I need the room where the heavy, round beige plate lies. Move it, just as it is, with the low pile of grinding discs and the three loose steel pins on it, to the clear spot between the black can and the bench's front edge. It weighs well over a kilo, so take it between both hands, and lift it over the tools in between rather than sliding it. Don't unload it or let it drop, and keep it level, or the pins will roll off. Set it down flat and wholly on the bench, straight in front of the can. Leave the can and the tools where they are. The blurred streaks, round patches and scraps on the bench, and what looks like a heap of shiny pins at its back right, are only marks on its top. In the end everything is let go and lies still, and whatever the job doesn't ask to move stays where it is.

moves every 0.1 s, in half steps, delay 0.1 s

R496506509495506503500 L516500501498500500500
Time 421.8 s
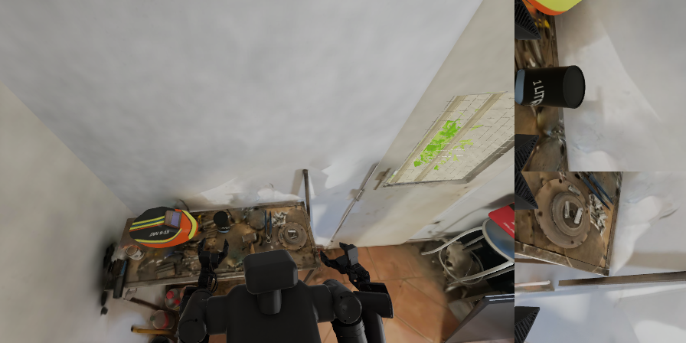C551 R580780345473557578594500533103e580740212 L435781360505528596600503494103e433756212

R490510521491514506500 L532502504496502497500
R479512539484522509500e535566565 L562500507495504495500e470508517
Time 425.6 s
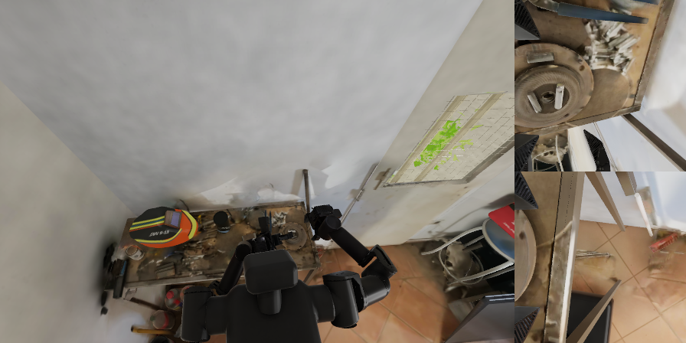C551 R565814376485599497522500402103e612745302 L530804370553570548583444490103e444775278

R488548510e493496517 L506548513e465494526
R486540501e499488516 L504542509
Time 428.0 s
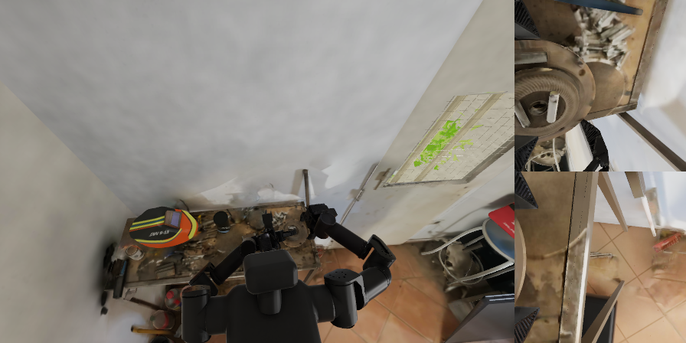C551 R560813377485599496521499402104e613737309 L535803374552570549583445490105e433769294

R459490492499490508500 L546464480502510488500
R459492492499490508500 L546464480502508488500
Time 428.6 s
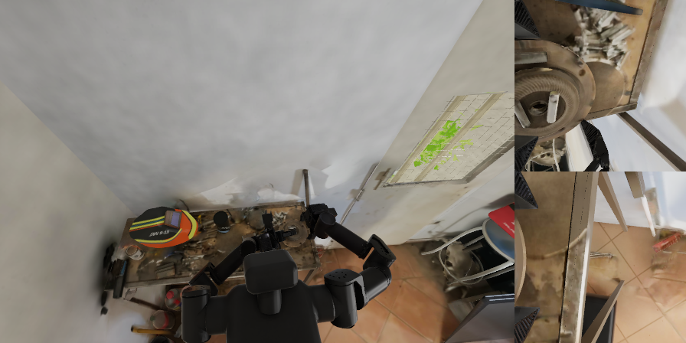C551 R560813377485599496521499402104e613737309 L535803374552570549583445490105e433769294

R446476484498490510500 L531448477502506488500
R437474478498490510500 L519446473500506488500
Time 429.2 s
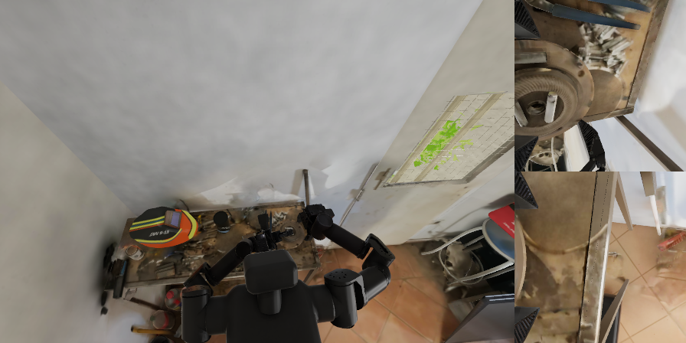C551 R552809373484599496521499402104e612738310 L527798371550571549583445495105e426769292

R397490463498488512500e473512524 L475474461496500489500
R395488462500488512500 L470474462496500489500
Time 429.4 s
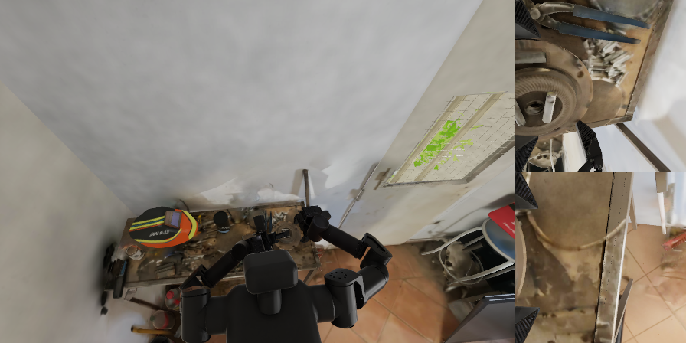C551 R546810370483598495522499402104e610739312 L521798368549572549583445498105e421768288

R393488464500488512500 L468476464496498489500
R393488464498486510500 L466478465496498489500
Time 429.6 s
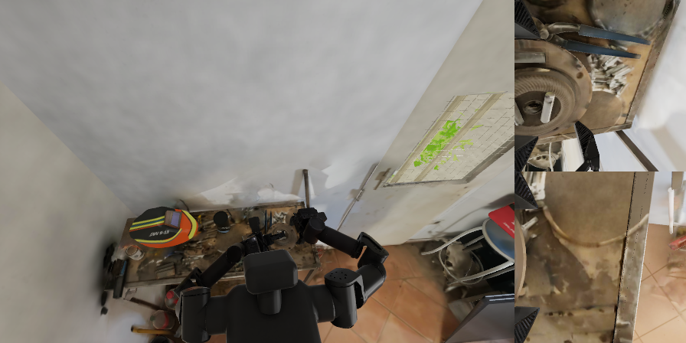C551 R539810368481598495523499403104e607740313 L514798366548573549583444502105e417768285

R395488464498488510500 L466480465496498489500
R394486466500488512500e461508534 L465480467496496489500e466494455
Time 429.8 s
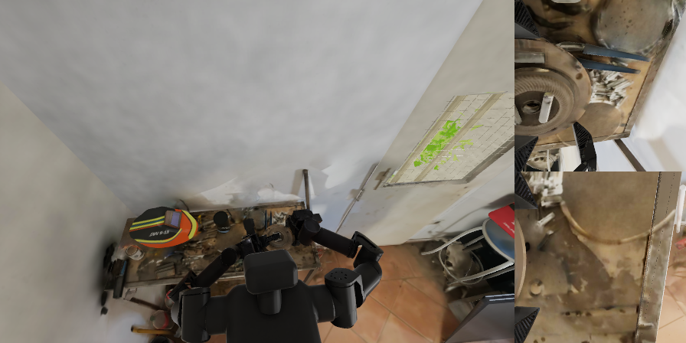C551 R532810366481598494524499403104e604742315 L508798364547574549583444505105e412767281

R397486465500488512500e461502535 L465480467496498489500e468492455
R398482469500488510500 L465480469496498489500
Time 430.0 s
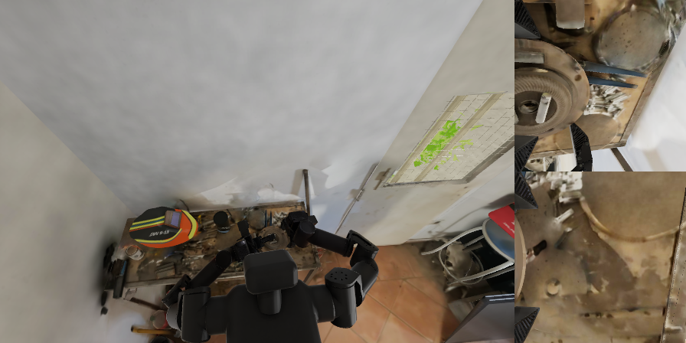C551 R526810363479598494524499403104e601743318 L501798362545574549582444509105e408766277

R396484471500488510500 L463482471496498491500
R398484471500488510500 L464482473496496489500
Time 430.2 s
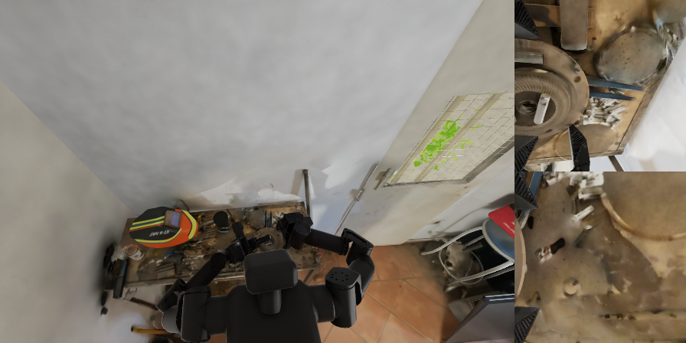C551 R518810362478597493525499403104e597744321 L494799360544576548582444513105e403763273

R400486471498488510500 L464480475496496489500
R400486471498488510500e443506532 L464480475496498489500
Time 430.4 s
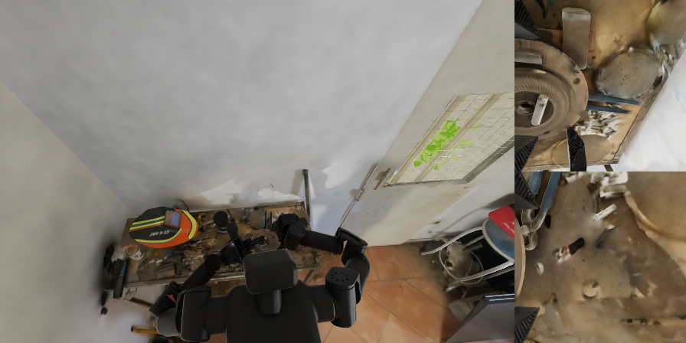C551 R512810360477597492527499404104e592745323 L487799358542577548581444518105e399760269

R400484471500490510500e441504532 L464480477498498489500
R401482474500490510500 L463480479498496489500
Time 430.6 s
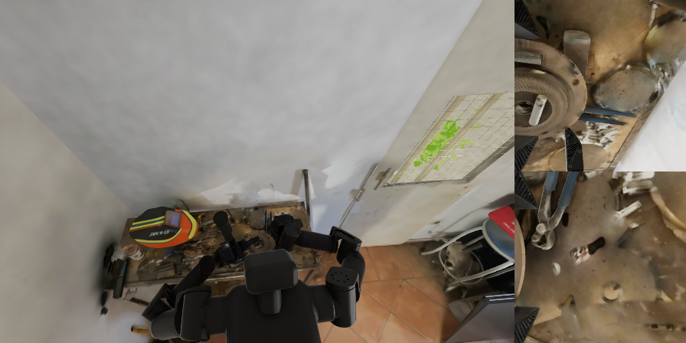C551 R505810358475597492527499404104e588746325 L480799357541577548580444521105e394757266

R399484473500488510500 L464484477496496489500
R399484475500488510500 L463484479496498489500
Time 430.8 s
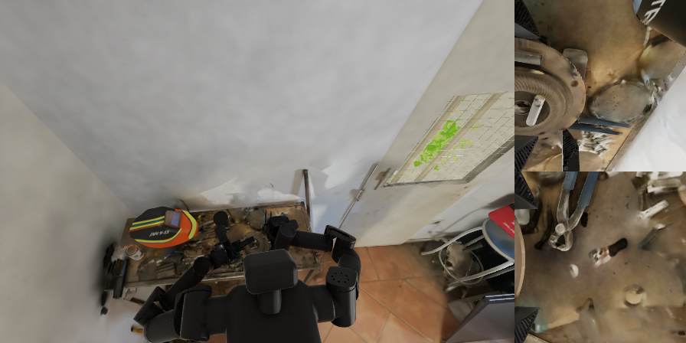C551 R498810357474596491528499404104e583747327 L473799356540578548579444525105e389752263

R399482475500490510500 L461484481498498489500
R397482475500490510500 L461482483498496489500e468454466
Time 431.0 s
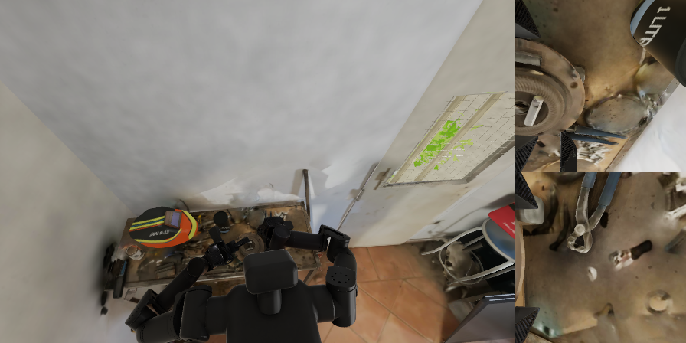C551 R491810356473596491529499404104e577748328 L466799355539579547578444528105e385747260

R397482475500490510500 L461486483496496489500e472454466
R399482475498490510500 L462486483496496489500
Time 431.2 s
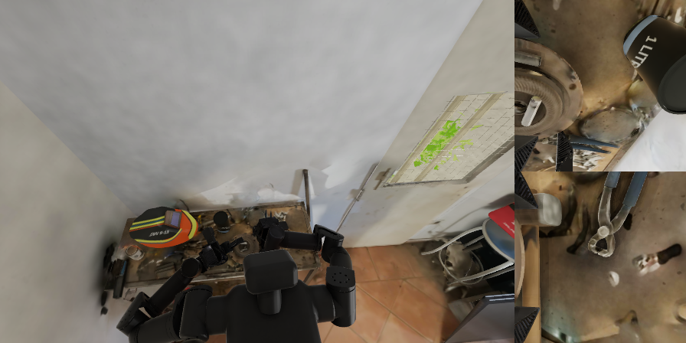C551 R484810355472596490529499404104e571748329 L459799354538580547577444532105e382742257

R397482475500488510500 L461486483496496489500
R396480477500488510500 L460488485496498489500
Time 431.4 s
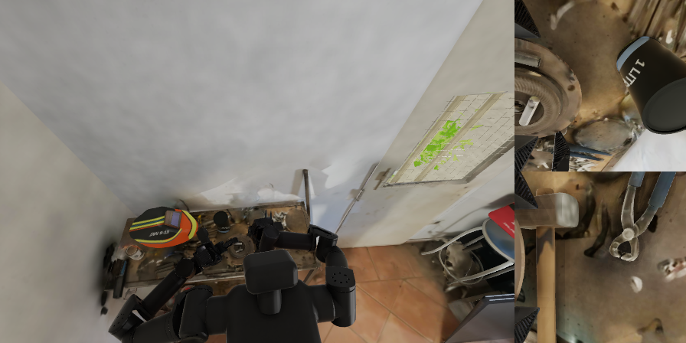C551 R477810354471595490530499405104e565749330 L452799353537580547575444536105e379736254

R395478474500490512500 L460490485496498491500
R401478476500490512500 L466492486496498491500
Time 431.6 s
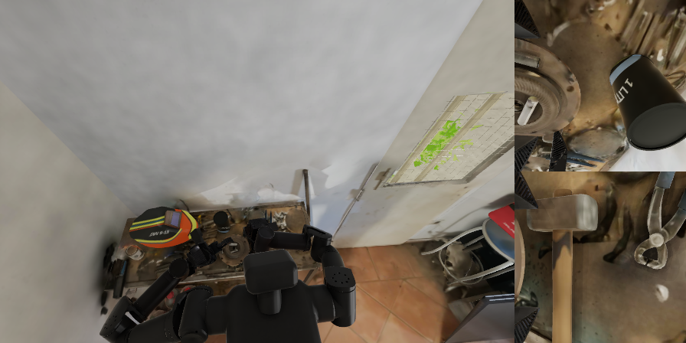C551 R470810354470595490531499405104e560749330 L445799353537581546574444538105e376731252

R405478474498488510500 L472494485496498489500
R415482476498488510500 L484498487498498489500
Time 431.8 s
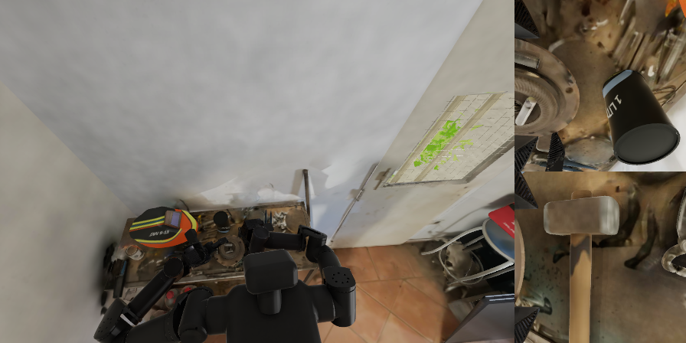C551 R464811353469595488532499405104e554749330 L439799352536582545573445541105e376728250

R423486478500490510500 L492500490500498490500
R437502476500492510500 L508512491500502488500
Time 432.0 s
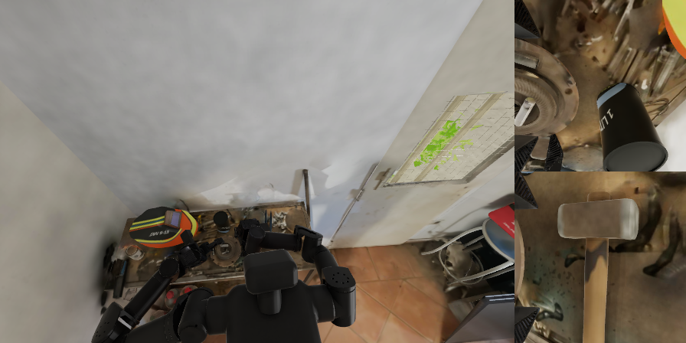C551 R460812352469594488533499405104e551750330 L435801352535582546572445544105e376728248

R445512478500492510500 L517522495500504488500
R453516477498490510500 L528524493502504490500
